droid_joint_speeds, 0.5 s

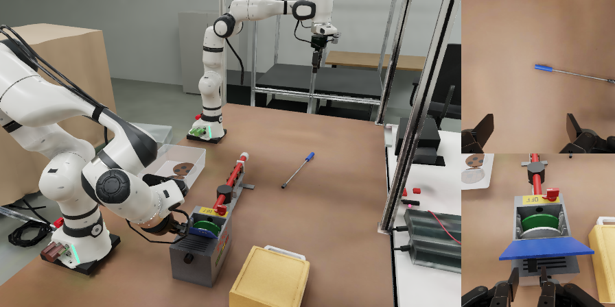R joints 25 -28 -47 -151 18 119 -118, 357 -537 241, -1 63 -77, 100 2 0, 34. L joints 9 5 -12 -84 2 90 0, 584 517 483, 1 0 -100, -2 -100 -1, 90. Camera 767 -1175 890, -31 83 -47, 94 35 0

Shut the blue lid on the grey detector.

[0.01, 0.06, -0.03, 0.03, 0.04, -0.03, -0.12, 0.63, 0.00, 0.00, 0.00, 0.00, 0.00, 0.00, 0.00, 0.00]
